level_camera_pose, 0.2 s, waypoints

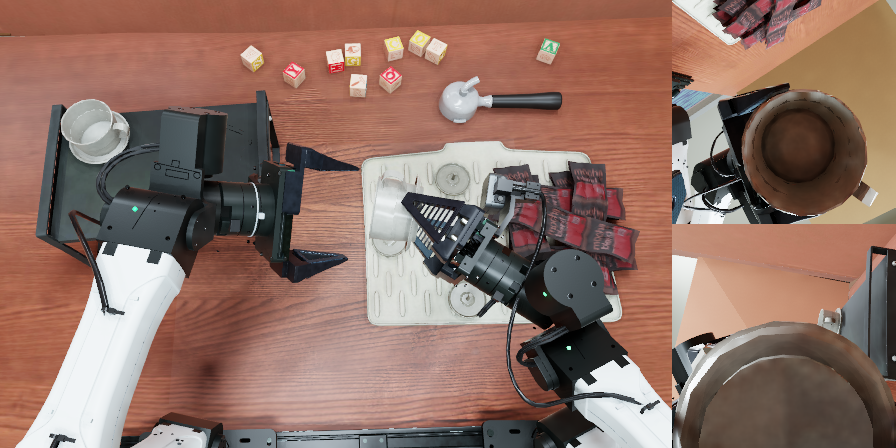R 68 606 236, -83 -5 55, 4 99 15, 93. L -13 593 237, 90 42 12, 13 -52 84, 100. Camera 895, -3 94 35, 100 3 0
R517652309417495555504599515093 L497648309590542512513448584100

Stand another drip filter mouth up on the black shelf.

R517652309417495555504599515052 L497646311588546510513456589100
